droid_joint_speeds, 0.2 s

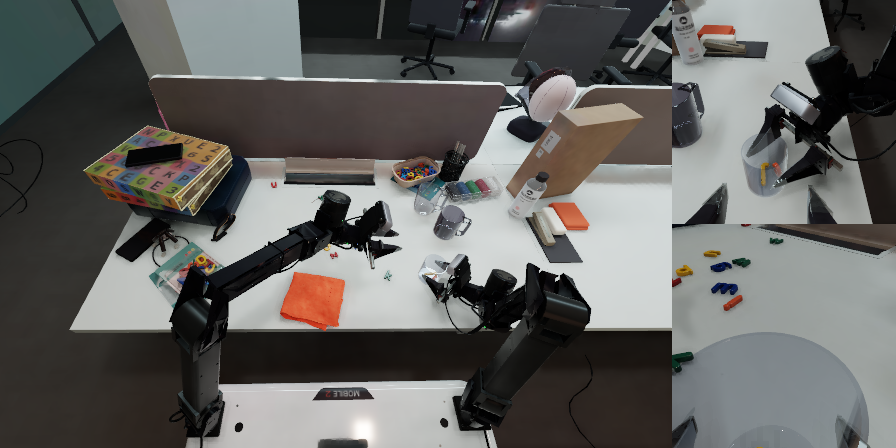R joints -22 107 26 55 -64 -25, 356 -283 44, 70 68 -22, 69 -72 -1, 65. L joints -40 110 88 -2 46 20, 333 -134 228, 2 -96 -28, -100 -3 0, 36. Camera -78 34 817, 62 -3 -79, -2 -100 3

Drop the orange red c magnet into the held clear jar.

[0.00, -0.02, 0.01, -0.04, -0.02, -0.02, 0.01, 0.00, -0.02, -0.02, 0.07, 0.02, -0.03, 0.59]
